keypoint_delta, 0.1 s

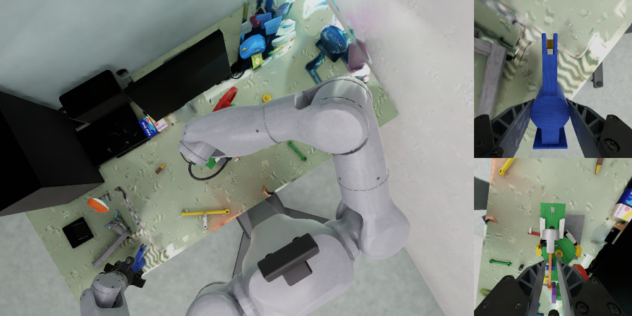R -59 930 90, 7 99 9, -79 0 61, 14. L -371 1091 -351, 0 100 0, 91 0 -41, 46. Camera 1154, 0 100 4, 100 0 0

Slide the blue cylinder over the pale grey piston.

R498504493499500504506500498 L500500500458500518542500481
